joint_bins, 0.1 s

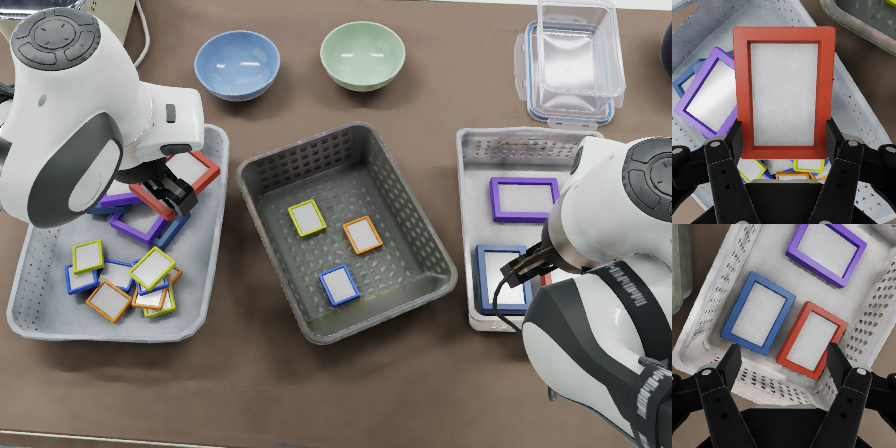R joints 5 -28 22 -157 4 146 -7, 392 -228 114, 30 -1 -96, 50 -85 17, 77. L joints -12 -18 -12 -146 1 137 13, 445 265 124, 18 3 -98, -55 -82 -12, 66. Camera 11 -2 858, 48 4 -88, 8 -100 -1

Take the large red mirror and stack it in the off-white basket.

133 133 125 134 131 127 115 255 123 130 128 130 125 128 140 146
